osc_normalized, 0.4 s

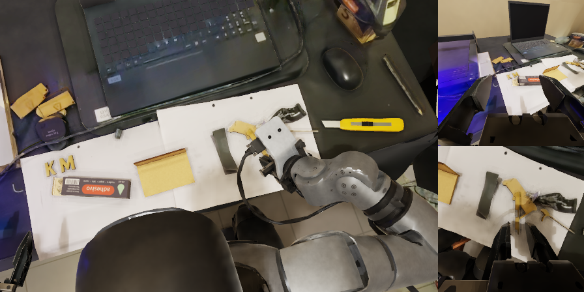R 181 -172 34, 47 18 -86, 34 -94 -1, 24. L 161 277 148, 88 -38 -28, -38 -92 4, 80. Camera 72 -39 736, 21 -7 -97, -28 -96 0

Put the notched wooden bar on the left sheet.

[-0.003, 0.003, -0.059, 0.000, 0.000, 0.000, 0.42, 0.000, 0.000, 0.000, 0.000, 0.000, 0.000, -1.00]
